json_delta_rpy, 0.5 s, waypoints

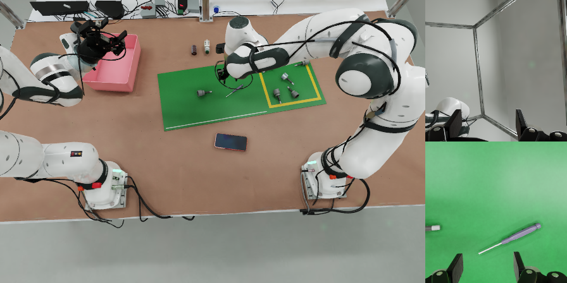R 449 -99 108, 1 0 -100, 20 -98 1, 60. L 406 313 487, 14 -83 54, -9 53 84, 64. Camera -174 26 1018, 31 -2 -95, -4 -100 1

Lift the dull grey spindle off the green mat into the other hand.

{"right": {"position": {"x": 4.6, "y": 46.0, "z": -6.2}, "rotation": {"roll": 0.2, "pitch": 0.5, "yaw": -26.7}, "grip": 0.67}, "left": {"position": {"x": 0.0, "y": 0.1, "z": 0.2}, "rotation": {"roll": 0.0, "pitch": 0.0, "yaw": 0.1}}}
